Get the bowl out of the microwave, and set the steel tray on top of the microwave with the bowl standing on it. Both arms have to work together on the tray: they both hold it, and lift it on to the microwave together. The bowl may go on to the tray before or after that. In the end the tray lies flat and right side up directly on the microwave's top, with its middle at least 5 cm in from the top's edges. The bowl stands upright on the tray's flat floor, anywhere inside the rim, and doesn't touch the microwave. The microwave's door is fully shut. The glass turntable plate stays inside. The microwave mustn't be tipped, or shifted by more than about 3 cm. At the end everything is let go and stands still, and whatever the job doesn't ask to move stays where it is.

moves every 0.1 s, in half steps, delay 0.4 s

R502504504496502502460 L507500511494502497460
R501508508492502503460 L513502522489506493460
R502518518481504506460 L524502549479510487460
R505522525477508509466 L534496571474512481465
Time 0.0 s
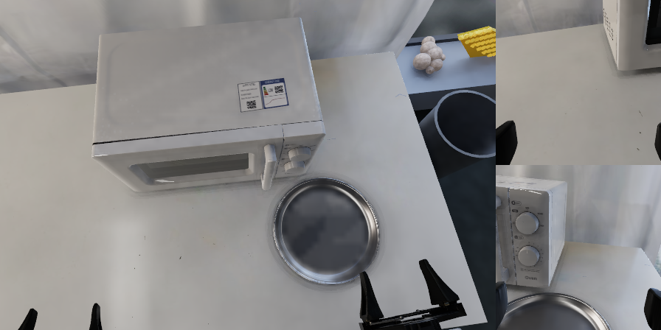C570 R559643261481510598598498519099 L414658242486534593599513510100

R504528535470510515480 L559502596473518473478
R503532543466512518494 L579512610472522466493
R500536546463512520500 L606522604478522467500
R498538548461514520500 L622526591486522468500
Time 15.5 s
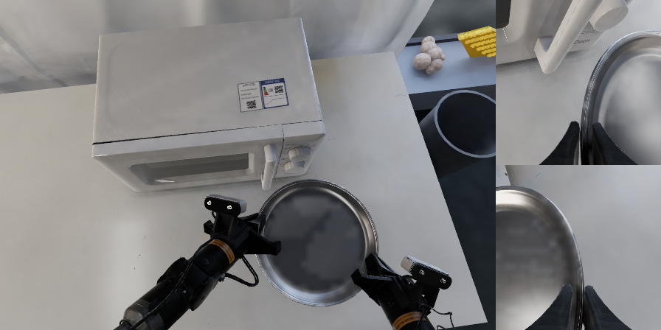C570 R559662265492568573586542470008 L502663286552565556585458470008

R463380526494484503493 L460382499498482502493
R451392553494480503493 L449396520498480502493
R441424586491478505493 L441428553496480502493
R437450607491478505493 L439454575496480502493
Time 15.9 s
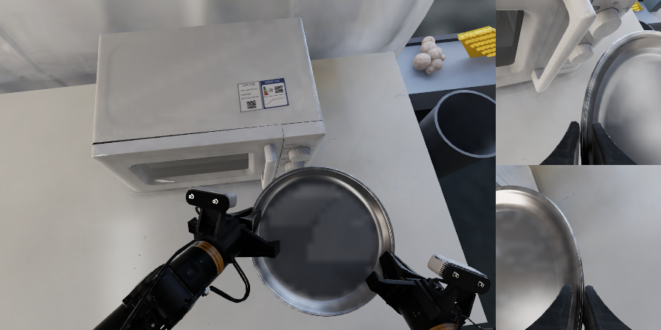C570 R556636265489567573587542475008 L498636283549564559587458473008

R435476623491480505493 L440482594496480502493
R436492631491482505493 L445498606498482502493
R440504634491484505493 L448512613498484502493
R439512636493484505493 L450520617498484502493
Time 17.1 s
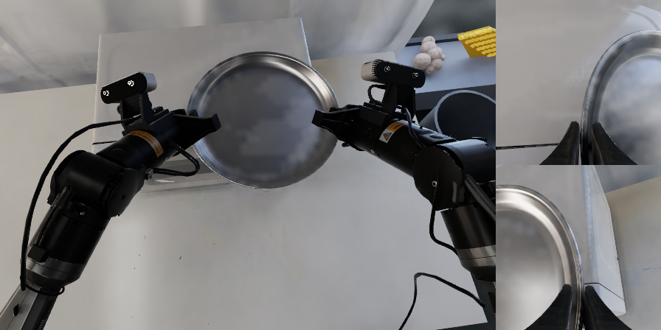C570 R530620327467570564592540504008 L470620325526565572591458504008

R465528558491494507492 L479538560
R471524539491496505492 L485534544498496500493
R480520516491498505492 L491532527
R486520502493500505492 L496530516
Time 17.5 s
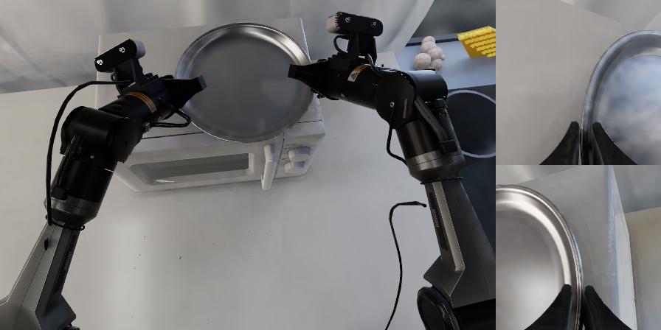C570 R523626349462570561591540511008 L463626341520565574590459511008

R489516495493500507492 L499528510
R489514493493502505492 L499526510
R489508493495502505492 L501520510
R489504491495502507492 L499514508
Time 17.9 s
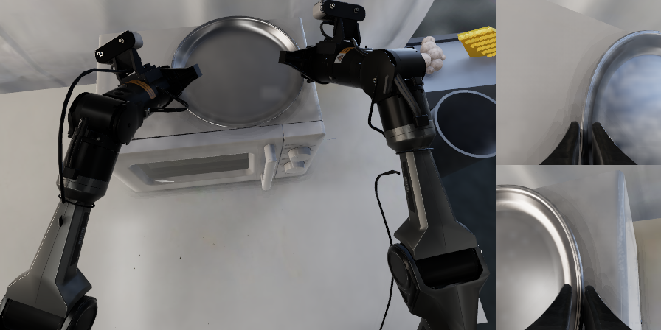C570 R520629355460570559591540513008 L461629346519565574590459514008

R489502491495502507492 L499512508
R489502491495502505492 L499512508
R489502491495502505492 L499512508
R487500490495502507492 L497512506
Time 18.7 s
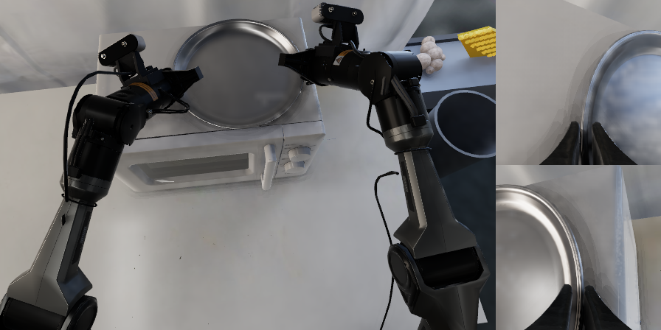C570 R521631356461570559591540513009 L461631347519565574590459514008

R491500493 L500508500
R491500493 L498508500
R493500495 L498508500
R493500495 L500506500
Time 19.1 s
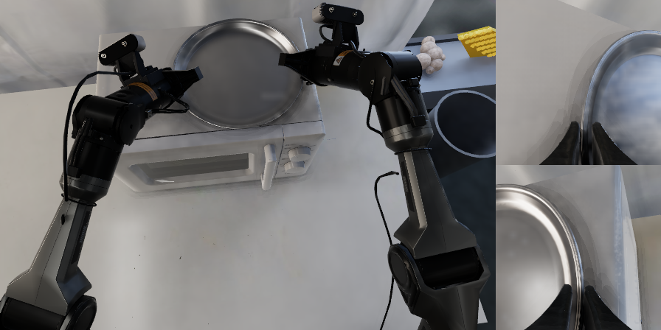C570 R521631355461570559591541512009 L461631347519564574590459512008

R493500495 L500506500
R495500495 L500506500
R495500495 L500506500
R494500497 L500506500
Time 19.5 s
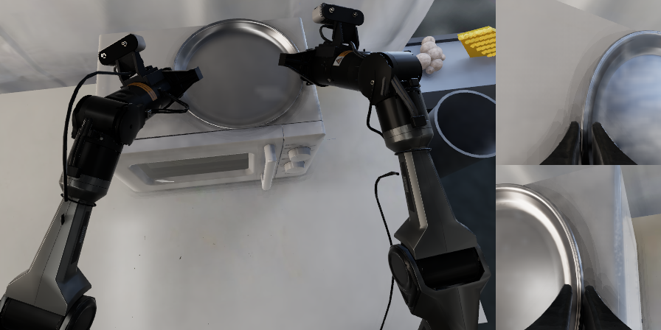C570 R521631355460570559590541512008 L461631347519564574590459512008

R494500497 L500504500
R494500497 L500504500
R496500498498500500527 L500504500498500500535
R496500498498500500527 L500504500498500500535
R502498502500500500518 L498500500498498498525
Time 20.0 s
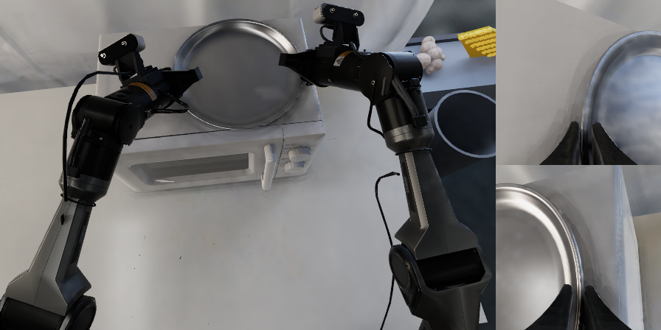C570 R521631355460571559590542511008 L461631347519564574590459512008

R522496515504506498500 L488504501496496498506
R526496517504508498500 L484506500496494498500
R526496517504508498500 L484506500496494498500
R526492515504506500500 L486502498
R525488513506506501500 L486498496
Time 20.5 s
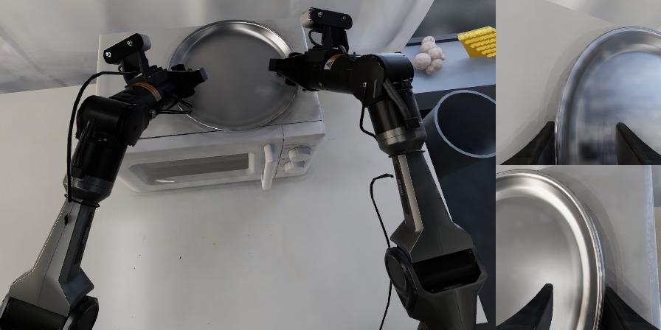C570 R516631352457572555589543514034 L463631347521564574591460509042

R525472507506504501500 L481482492500498498500
R526456501508502503500 L475466487504498498500
R538432488515496496500 L469440476506498499500
R547420475521490490500 L470412468510498499500
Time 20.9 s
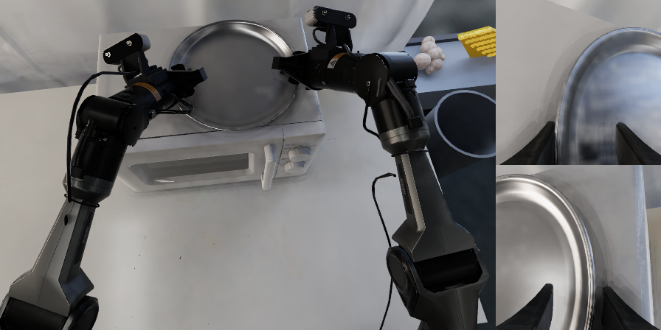C570 R518631353458571556589543512034 L463631347520564574591459510042

R556432452526478471500 L505410438509502509500
R562454437528470455500 L541416410506504517500
R561486429527464445500 L577442395502506520500
R561506429525462441500 L594468388499506522500
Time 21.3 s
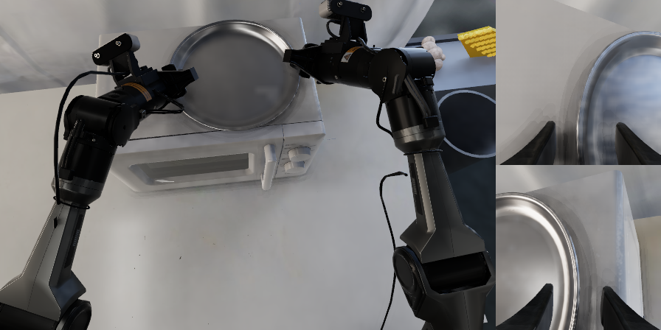C570 R524623353459568560590541516034 L458627344518565574591460513042

R563518427528462439500 L596486391497504522500
R563520425530462439500 L593494394500502520500
R556526422532462439500 L591498396502502520500
R548530421532462439500 L589502396502504518500
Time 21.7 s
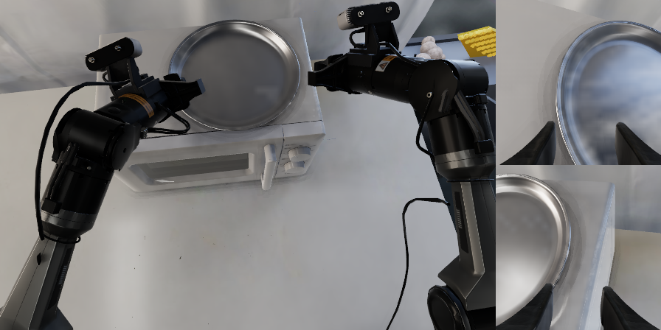C570 R531617342462569561592519535034 L465619331514567573594468511042

R538538420532462439500 L590520408504504519500
R530546421530460439500 L590538422504506519500
R520550420530460439500 L585562450504504517500
R514554417530458439500 L582584472504504519500
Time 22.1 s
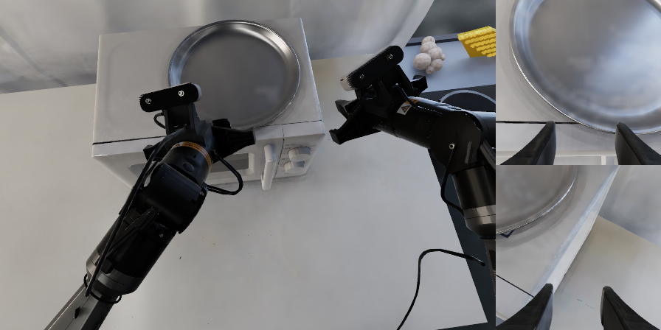C570 R541622326472571564580480557034 L484622311505571570598484509042

R510554415531456441500 L570588488502502516500
R512554417531456441500 L559576495503502512500
R512556417531456443500 L543548497505504507500
R512556417529456443500 L532526498506504503500
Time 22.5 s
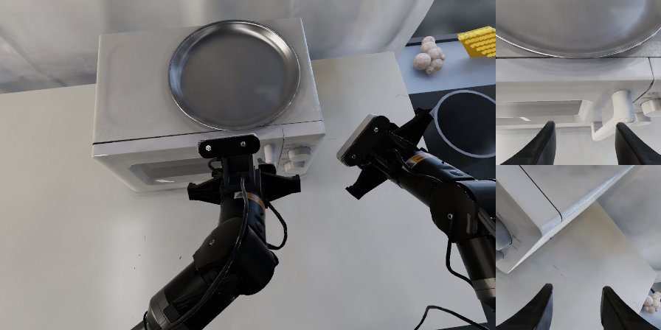C570 R546630313479570569557452566034 L496630301500571570600494506042

R509548429526462451500 L522504501506504501500
R507540440523466458500 L516492500506504499500
R503526460518476470500 L514486502504504497500
R501518472515482478500 L512482501505504495500
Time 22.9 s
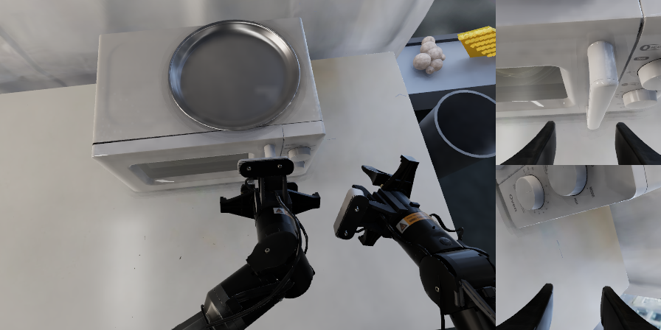C570 R548640298483565574521429567034 L504645300493572569600503506042

R500508486509490489500 L512482501506504497500
R499504492507494495500 L512484501504504497500
R498500498504496497500 L510484499504504497500
R496500498 L508488501
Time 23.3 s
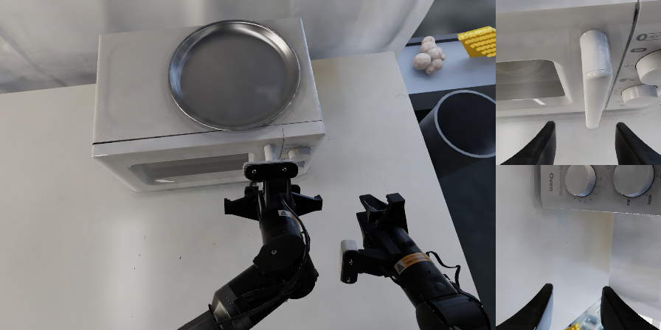C570 R550647287483560578492420560034 L505647300493572569600505506042

R496500500 L504490500
L502492500
L500494500
L500494500
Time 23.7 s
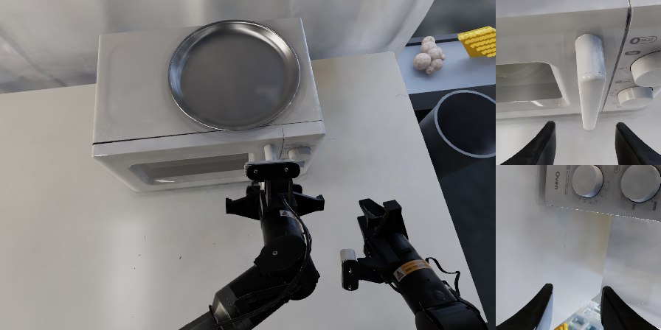C570 R550647286483559579487419558034 L506646300494571570600504505042

L500496500
hold
hold
hold
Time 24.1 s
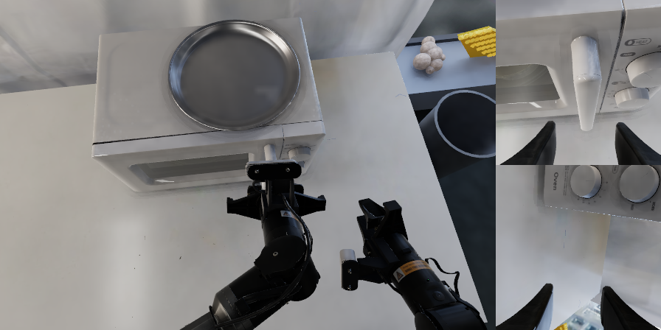C570 R550648286483559579488419557034 L507646300495571571600503504042

hold
L501508512
L501516526
L501530542
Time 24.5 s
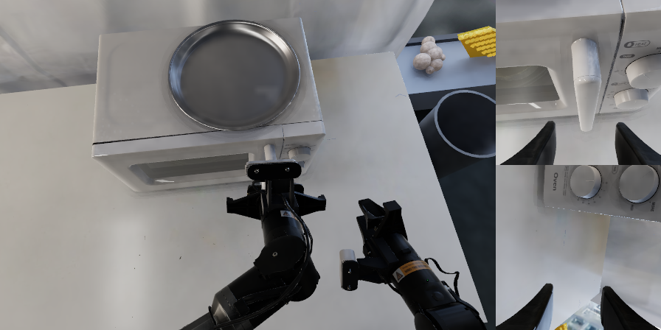C570 R550647286483558579488419557034 L507645300495571571600503504042

L498546552
L494552550
L495550542
L496538530
L497530522
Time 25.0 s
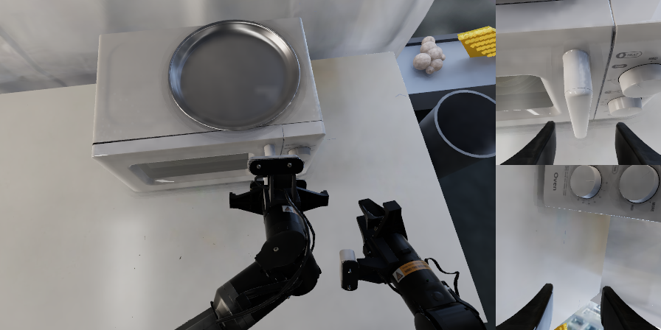C570 R550647286483558579488419557034 L508647304496570572600501504042

L496522514
L497518510
L495516505
L495516505
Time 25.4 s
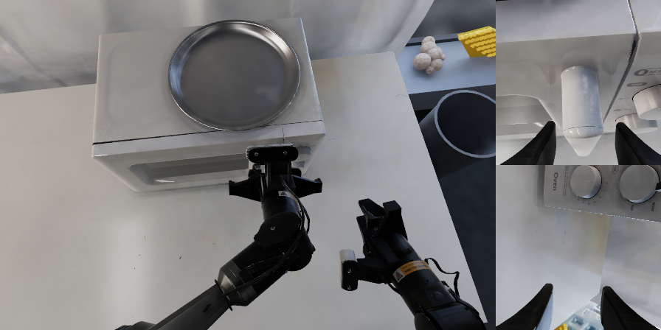C570 R550647286483558579488419557034 L507651309495570572600502504042

L496518503
L496516503
L496514503
L498512502
L498508500
L500504498
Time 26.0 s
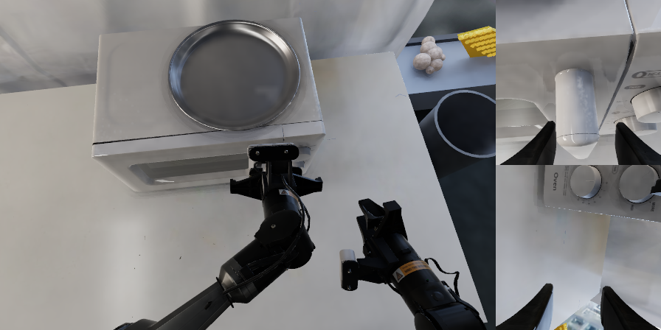C570 R550647286483558579488419557034 L507652310496570572600502504042

hold
hold
hold
R500500500500500500520 L500502500500500500473
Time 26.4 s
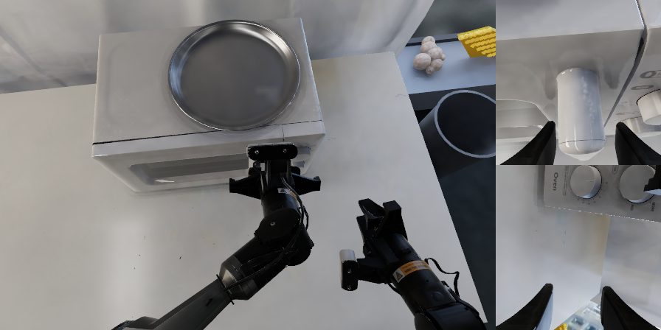C570 R550647286483558579488419557034 L507654311495570571600503504042

R500500500500500500520 L500502500500500500473
R500500500500500500510 L500502498500500500485
L502500498500500500495
L502500484500504500495
L499500472500510500495
L499502445500518500505
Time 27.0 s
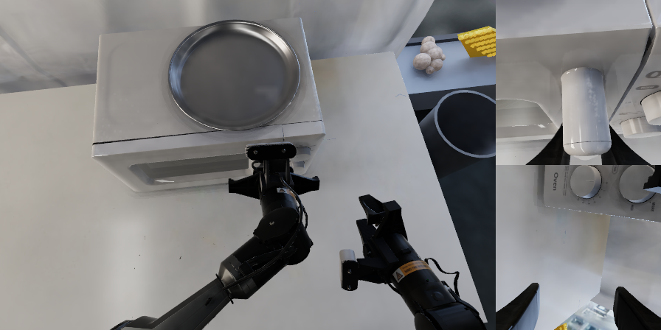C570 R550647286483558579488419557053 L506654311495570571600503505020

L495502429500524500500
L485504404502530502500
L479502387502536502500
L467502377502538502500
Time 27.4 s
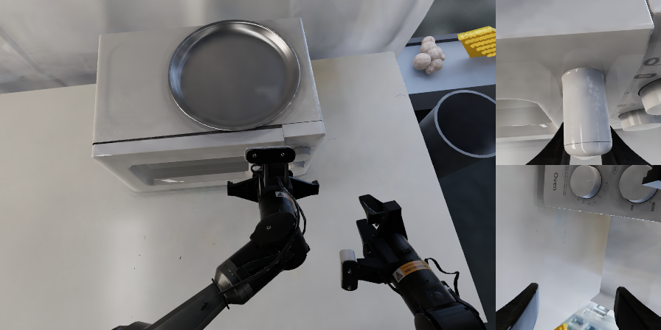C570 R550647286483558579488419557054 L506654307499571571600502500020

L459502376502540502500
L448502381502538500500
L441502386502538500500
R483506504500496502500 L431502391502538502500
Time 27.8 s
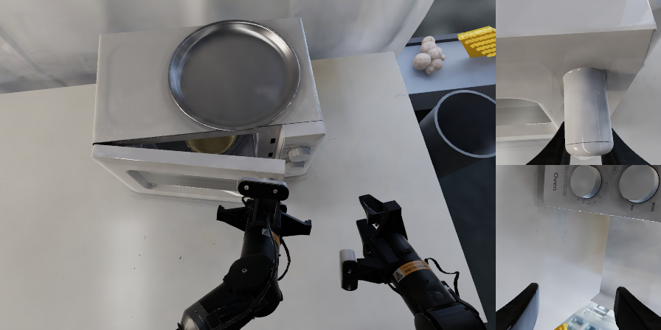C570 R550647286483558579488419557054 L504654289514571569598501479020

R467514508498490502500 L424502396502538502500
R438526517498482502500 L415502401502536502500
R417538522496478503500 L411502405500536502500
R390544529496472503500 L402504414500536502500
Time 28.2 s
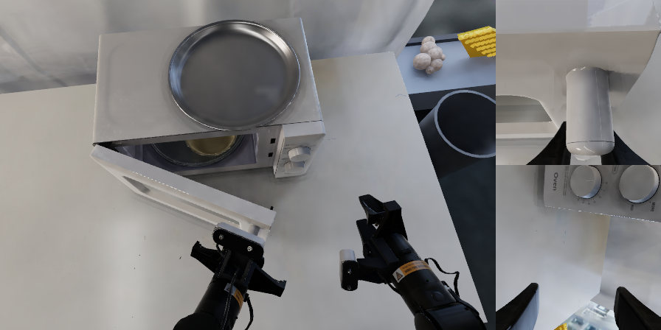C570 R549647287482558579488419557054 L495654268531570564590500456020

R371550533495470505500 L400504423500534502500
R408528527499480506500 L428504449500522502500
R404526527501482506500 L436504460498516502500
R387534531502478504500 L436504464496514502500
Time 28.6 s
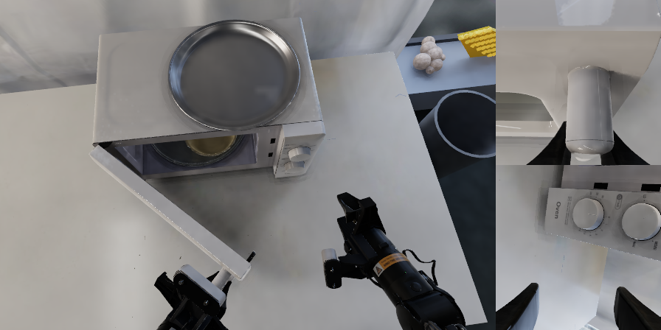C570 R537654289472560574480420557054 L481654251546570555576501436019

R367540548504476502500 L441506469496514502500
R365540564504478500500 L455506474496510502500
R390530579506486499500 L473504487
R415524586506492499500 L487504494
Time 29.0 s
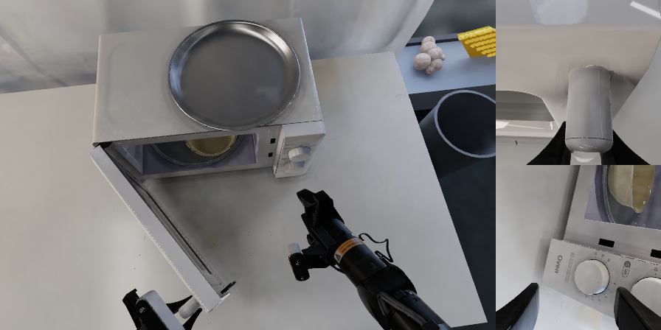C570 R522660292462561570475421555054 L472654243553569549567501426020

R441516573506494499500 L492504497
R455512559504496498500 L494504499
R474506535 L494504499
R488504519 L494504499
